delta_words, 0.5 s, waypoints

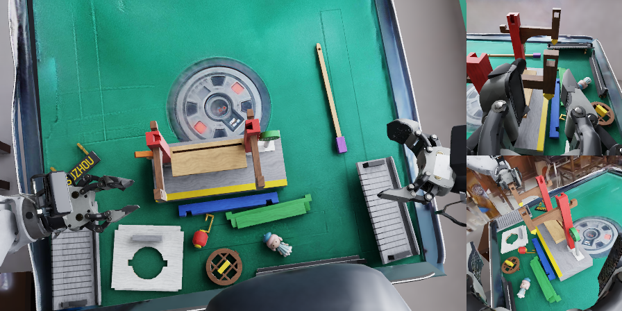R 239 816 140, -97 4 24, 24 26 94, 120. L -178 883 84, 97 -1 23, 23 0 -97, 33. Camera 1147, 0 98 17, 100 0 0

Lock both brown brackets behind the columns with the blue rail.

R right 0 close 1 L left 8 down 2 near 3 tipaway 0 open 1
